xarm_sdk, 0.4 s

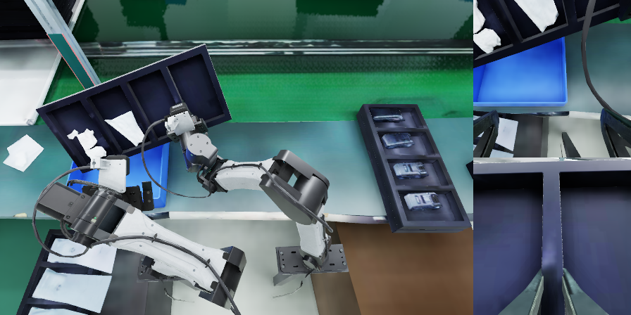R 384 163 281, 95 26 19, 22 -95 22, 16. L 148 284 257, 71 6 -70, 5 -100 -4, 98. Camera -127 36 859, 50 -3 -86, -5 -100 1
right.set_servo_cartesian([383.7, 163.1, 281.2, 49.4, -73.4, 144.7])
right.set_gripper_position(142)
left.set_servo_cartesian([147.9, 284.5, 256.6, -176.7, -45.3, 0.5])
left.set_gripper_position(850)

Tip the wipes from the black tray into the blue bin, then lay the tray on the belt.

right.set_servo_cartesian([386.4, 204.5, 283.4, 46.0, -53.2, 148.3])
right.set_gripper_position(0)
left.set_servo_cartesian([148.0, 284.4, 256.7, -176.6, -45.3, 0.4])
